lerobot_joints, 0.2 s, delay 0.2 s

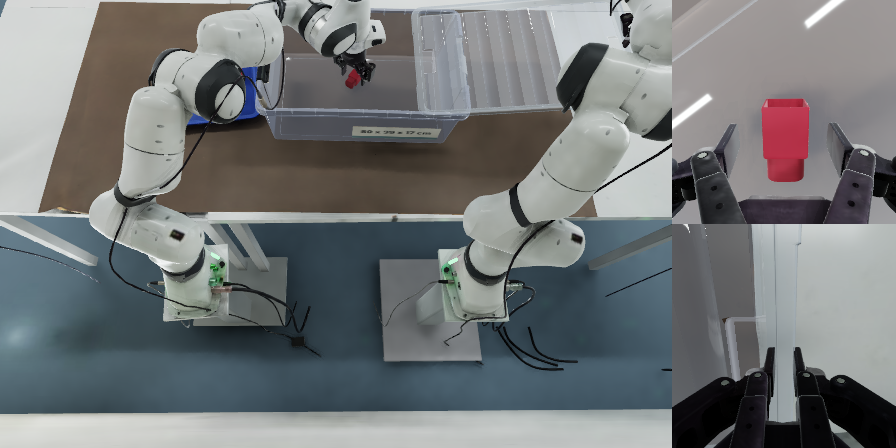R joints -20 17 -16 -87 0 107 -35, 549 -793 239, 0 -9 -100, 0 -100 9, 17. L joints -26 44 -23 -78 21 126 -17, 602 -56 22, 10 -6 -99, -54 -84 0, 70. Camera -306 4 1070, 36 -1 -93, 1 -100 1
{"right_j1.pos": -20.4, "right_j2.pos": 16.9, "right_j3.pos": -16.3, "right_j4.pos": -87.0, "right_j5.pos": 0.2, "right_j6.pos": 107.2, "right_j7.pos": -35.1, "right_grip.pos": 20, "left_j1.pos": -26.1, "left_j2.pos": 44.4, "left_j3.pos": -23.0, "left_j4.pos": -77.8, "left_j5.pos": 20.5, "left_j6.pos": 126.3, "left_j7.pos": -16.8, "left_grip.pos": 79}

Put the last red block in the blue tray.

{"right_j1.pos": -20.4, "right_j2.pos": 16.9, "right_j3.pos": -16.3, "right_j4.pos": -87.0, "right_j5.pos": 0.2, "right_j6.pos": 107.2, "right_j7.pos": -35.1, "right_grip.pos": 0, "left_j1.pos": -26.5, "left_j2.pos": 45.6, "left_j3.pos": -22.6, "left_j4.pos": -76.5, "left_j5.pos": 20.7, "left_j6.pos": 126.5, "left_j7.pos": -16.6, "left_grip.pos": 34}
